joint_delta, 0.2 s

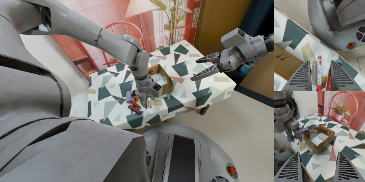R joints -10 -57 -42 -113 36 -41 54, 495 -9 211, 11 76 -64, 99 -14 0, 118. L joints -69 51 149 -135 -34 43 -32, 345 216 56, 1 0 -100, -95 32 -1, 65. Base. Head 25 54. Camera 29 48 643, 52 36 -78, 32 -92 -22

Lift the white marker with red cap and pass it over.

L502498497502500499501495 B500500500 E500500
